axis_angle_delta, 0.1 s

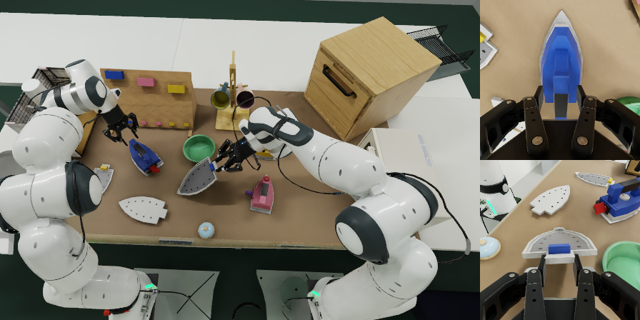R 436 71 143, -30 78 -55, 93 36 1, 37. L 554 443 121, -24 -24 -94, 73 -69 -1, 50. Camera -28 -24 1046, 48 1 -88, 3 -100 1

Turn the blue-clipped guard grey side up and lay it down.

right position: 0.6 -2.8 -5.2; rotation: -0.96 -0.24 0.14 7.1; gripper: 0.0
left position: 0.0 0.0 0.0; gripper: 5.0
